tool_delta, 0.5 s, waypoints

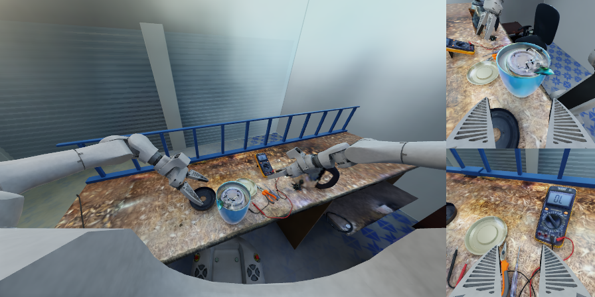R 304 539 547, -47 76 45, 77 10 63, 80. L -93 483 382, 71 70 -7, -9 -1 -100, 118. Base. Camera 656, 0 54 84, 100 0 0

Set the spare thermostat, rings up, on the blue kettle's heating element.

R479545496472497533501 L500500500500500500501 B500500500
